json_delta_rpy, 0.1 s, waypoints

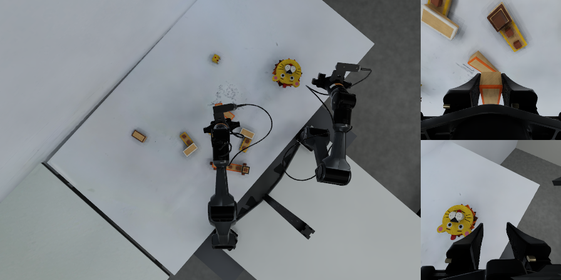R 139 -483 169, 34 -46 -82, -81 -58 0, 47. L 332 -68 114, 16 -26 -95, 62 78 -10, 31. Camera 284 52 1340, 3 -3 -100, -75 -66 0

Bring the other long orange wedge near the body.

{"right": {"position": {"x": -0.6, "y": -0.5, "z": -0.1}, "rotation": {"roll": 0.0, "pitch": -0.3, "yaw": 0.4}}, "left": {"position": {"x": -19.9, "y": -43.7, "z": -13.8}, "rotation": {"roll": 1.0, "pitch": -1.2, "yaw": -4.8}, "grip": 0.00}}
